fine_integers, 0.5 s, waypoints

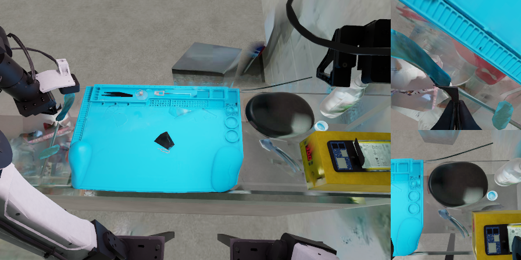R 275 -225 303, 46 1 -89, -1 -100 -2, 98. L 330 385 67, 3 3 -100, -81 -59 -4, 4. Camera 64 5 550, 41 1 -91, 3 -100 0
27516,-22510,30263,-30346,284,-7424,9820,33041,38550,6737,-27616,14118,-236,393

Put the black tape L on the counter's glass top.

27510,-22500,30261,-30344,286,-7421,9820,33552,44064,4638,-28643,12900,89,0
